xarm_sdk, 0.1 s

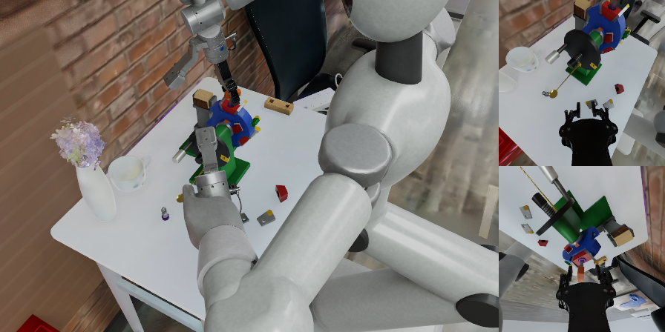R 416 -88 257, -9 -22 -97, 83 -56 5, 57. L 317 146 151, 35 -55 -75, -76 -64 11, 27. Camera -76 710 983, 32 -60 -73, -88 -47 0
right.set_servo_cartesian([415.5, -88.4, 257.2, 176.9, 13.5, 55.0])
right.set_gripper_position(687)
left.set_servo_cartesian([316.6, 145.8, 150.6, 171.5, -40.3, -44.7])
left.set_gripper_position(327)

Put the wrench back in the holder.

right.set_servo_cartesian([415.7, -88.5, 257.2, 176.7, 13.6, 58.8])
right.set_gripper_position(702)
left.set_servo_cartesian([316.6, 145.9, 150.6, 171.5, -40.3, -44.7])
